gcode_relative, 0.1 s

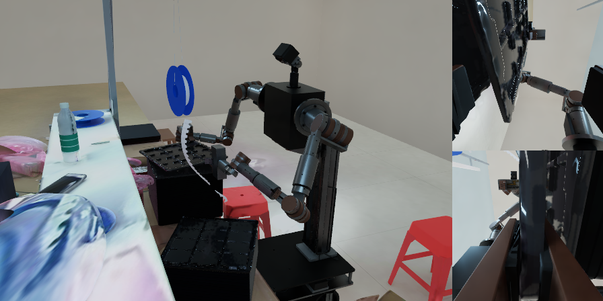R 382 -373 1038, 2 100 0, -1 0 -100, 7. L 395 37 1090, -3 -99 -13, 0 -13 99, 68. Camera 950 1734 1774, -32 -88 -34, -94 35 0

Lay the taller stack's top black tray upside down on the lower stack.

T1 G91 G1 X0.7 Y0.0 Z5.1 A0.0 B0.0 C0.0 S0.0
T2 G91 G1 X0.2 Y-0.1 Z5.5 A-1.1 B0.2 C0.0 S65.5
